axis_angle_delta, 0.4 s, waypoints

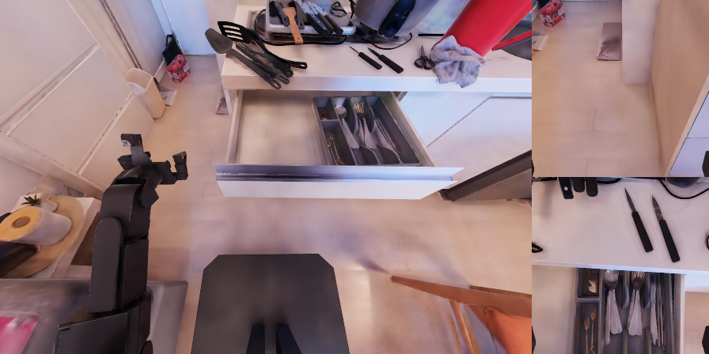R 629 -277 285, 58 3 -82, 5 -100 0, 99. L 513 300 -104, 93 2 -37, 1 -100 -1, 99. Base. Camera 217 25 282, 50 -2 -86, -1 -100 1

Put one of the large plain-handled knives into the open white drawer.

right position: 0.0 0.0 0.0
left position: 0.0 0.0 0.0
base: 1.9 0.5 0.1
